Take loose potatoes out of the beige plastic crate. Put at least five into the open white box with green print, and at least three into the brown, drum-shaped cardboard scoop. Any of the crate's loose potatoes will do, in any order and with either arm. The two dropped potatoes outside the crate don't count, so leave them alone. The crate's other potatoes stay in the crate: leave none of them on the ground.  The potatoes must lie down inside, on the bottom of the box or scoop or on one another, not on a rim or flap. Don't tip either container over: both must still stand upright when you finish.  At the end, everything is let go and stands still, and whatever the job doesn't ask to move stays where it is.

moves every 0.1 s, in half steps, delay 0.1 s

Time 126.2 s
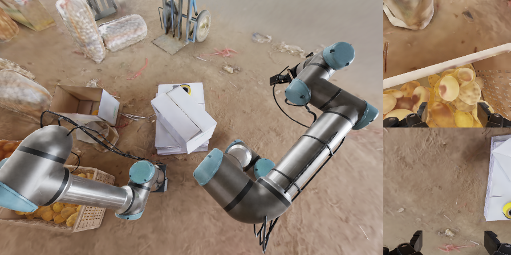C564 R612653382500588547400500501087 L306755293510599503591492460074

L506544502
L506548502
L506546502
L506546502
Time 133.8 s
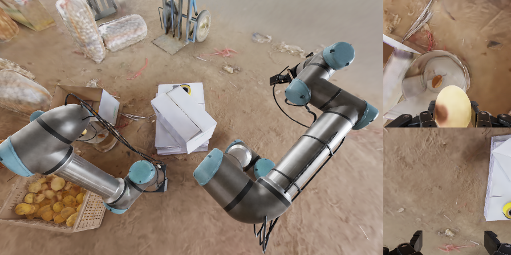C564 R612653382500588547400500501087 L313747369497598522538521410050

L510496532502510504490
L505496516
L502498510
L500498506
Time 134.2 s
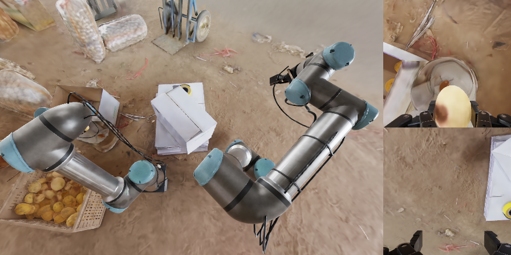C564 R612653382500588547400500501087 L314747373497597523534523409050

hold
hold
hold
hold
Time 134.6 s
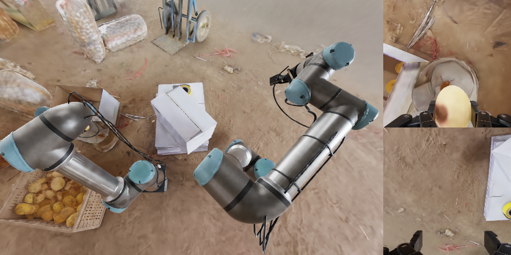C564 R612653382500588547400500501087 L314747373497597523533523409050

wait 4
L496514504
L489554527
L481612555502500500490
L476680583
L481746603504500500490
L488708585
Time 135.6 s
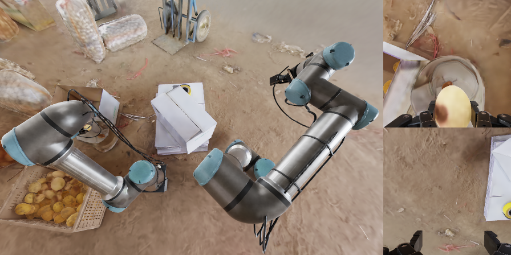C564 R612653382500588547400500501087 L311762380497597523534523409050

L500740582
L516760573504500500490
L519708555
L530718547
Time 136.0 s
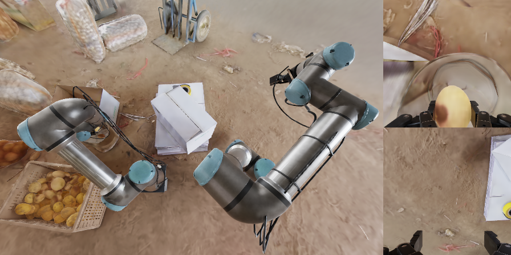C564 R612653382500588547400500501087 L311788389497597524534524409050

L536702534504502500490
L535670526
L527622517
L519574511
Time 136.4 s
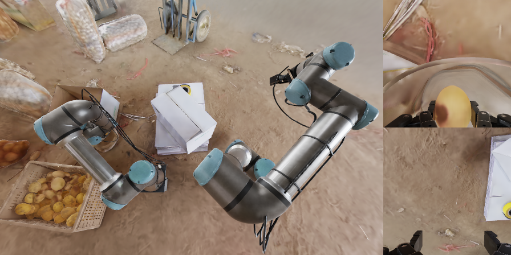C564 R612653382500588547400500501087 L315814393497597526534525409050

L510538506
L506518504
L504508504
L504502504
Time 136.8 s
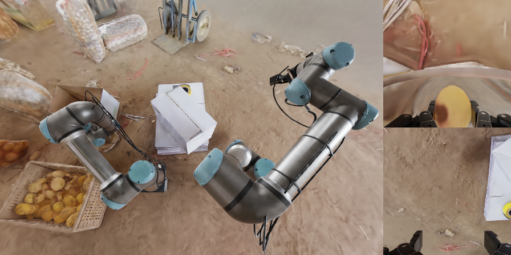C564 R612653382500588547400500501087 L316819394497596526534526409050

hold
hold
hold
hold
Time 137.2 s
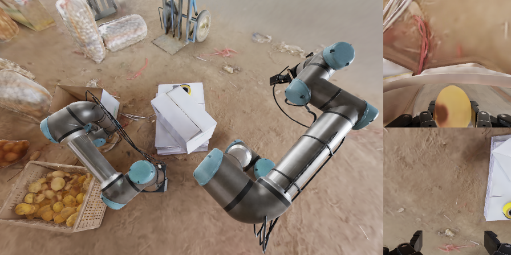C564 R612653382500588547400500501087 L316819394497596526533526409050

hold
L498498498500500500514
L498498498500500500514
L498498498500500500514
L498500500500500500514
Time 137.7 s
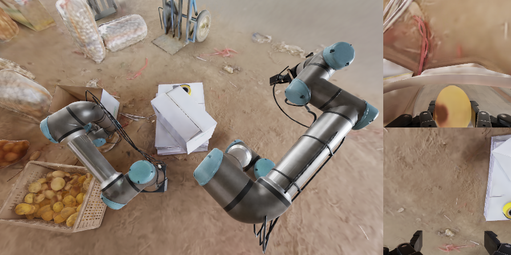C564 R612653382500588547400500501087 L316819394497596526533526409050

L498500498500500500513
hold
hold
hold
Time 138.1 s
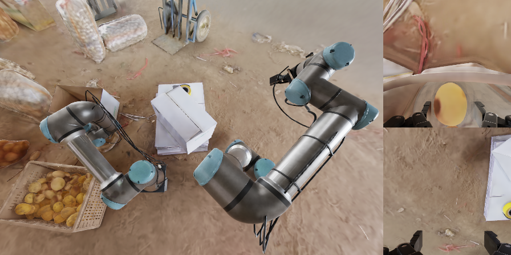C564 R612653382500588547400500501087 L316819394497596526533526409064

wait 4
L496472492
L491442480
L482398465
L476364451
L473342439
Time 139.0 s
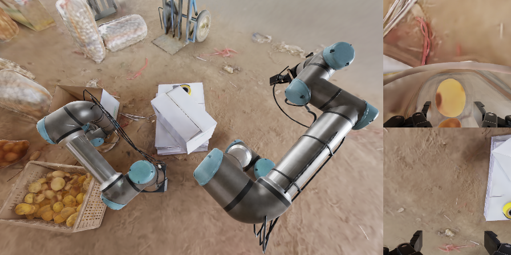C564 R612653382500588547400500501087 L315813392497596526533526409064

L475328431
L481366443
L491370430
L496372416
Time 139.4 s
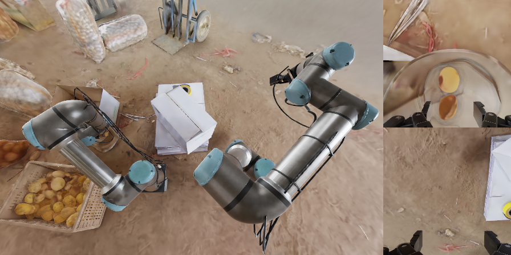C564 R612653382500588547400500501087 L311794385497596526533526409064

L505366396
L510360379
L511394401
L515396393
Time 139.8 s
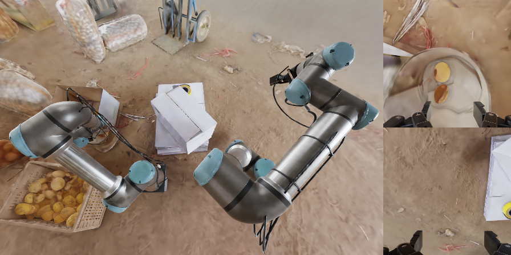C564 R612653382500588547400500501087 L311778374497596526533526409064

L519396387
L524388373
L527382359
L523410389
